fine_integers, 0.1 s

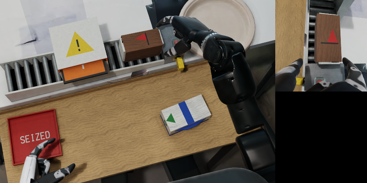R 586 -67 102, 8 61 -79, 98 8 16, 67, tips -19 70 179, -18 153 187, -23 86 125, -40 84 125, -57 84 117. L 342 222 69, 47 -88 -3, 84 46 -29, 82, tips 21 75 170, 20 173 173, 26 105 118, 46 107 114, 62 108 107. Camera 123 74 1121, 31 -5 -95, -17 -99 0
58621,-6663,10176,-17574,-20089,-7619,6656,-1863,7034,17872,-1815,15268,18698,-2252,8646,12480,-3961,8364,12476,-5742,8399,11674,34215,22162,6874,6534,15789,-10512,8172,2078,7525,16987,2014,17336,17263,2587,10476,11842,4636,10690,11390,6169,10820,10738

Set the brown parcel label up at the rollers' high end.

59045,-5268,10477,-17291,-19751,-7218,7162,-1841,7096,17876,-1808,15190,18717,-2252,8646,12480,-3961,8364,12476,-5742,8399,11674,34215,22162,6866,6537,15792,-10511,8591,2078,7533,16988,2022,17283,17279,2587,10476,11842,4636,10690,11390,6169,10820,10738
